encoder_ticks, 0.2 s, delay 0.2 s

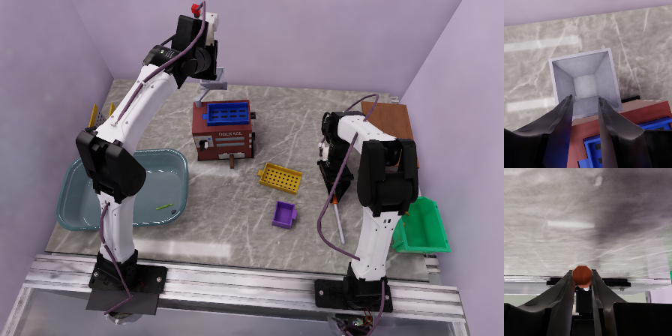R joints 8 122 87 -77 0 0, 272 -266 42, -35 -5 -93, 14 -99 0, 16. L joints -20 123 130 -44 -11 -8, 545 131 265, 82 -9 -57, -12 -99 0, 22. Camera -104 -37 849, 49 3 -87, 7 -100 1
2134,3433,3039,1175,2049,2052,16,1816,3443,3523,1553,1920,1956,22

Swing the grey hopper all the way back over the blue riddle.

2134,3433,3039,1175,2049,2052,0,1835,3499,3597,1576,1988,2006,22
